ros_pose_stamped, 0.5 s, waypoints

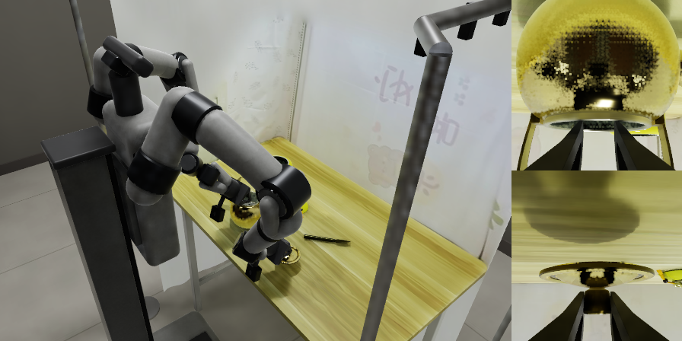R 310 -184 60, 74 5 -67, -6 100 0, 18. L 326 47 99, 65 12 -75, -18 98 -1, 23. Camera -281 -845 945, 48 67 -56, 81 -59 0
right_pose: {position: {x: 0.3095, y: -0.1838, z: 0.0602}, orientation: {x: -0.029, y: 0.912, z: 0.013, w: 0.408}}
right_gripper: {position: 0.0180}
left_pose: {position: {x: 0.3260, y: 0.0474, z: 0.0987}, orientation: {x: -0.088, y: 0.930, z: 0.030, w: 0.355}}
left_gripper: {position: 0.0229}

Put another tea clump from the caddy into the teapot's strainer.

right_pose: {position: {x: 0.3096, y: -0.1838, z: 0.0601}, orientation: {x: -0.029, y: 0.913, z: 0.013, w: 0.408}}
right_gripper: {position: 0.0000}
left_pose: {position: {x: 0.2967, y: 0.0565, z: 0.1578}, orientation: {x: -0.173, y: 0.939, z: 0.096, w: 0.280}}
left_gripper: {position: 0.0240}
